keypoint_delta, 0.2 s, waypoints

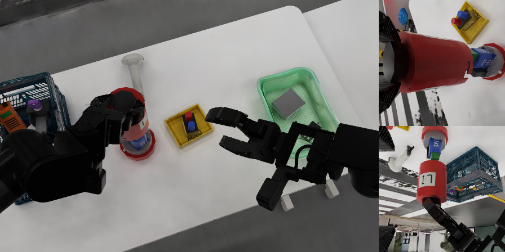R 46 840 322, -83 38 40, -33 -92 19, 101. L -153 871 394, 15 71 69, -98 0 22, 58. Camera 1166, 0 93 36, 100 0 0

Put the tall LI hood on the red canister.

R499499499505506501499498502 L500502500541499491460499509
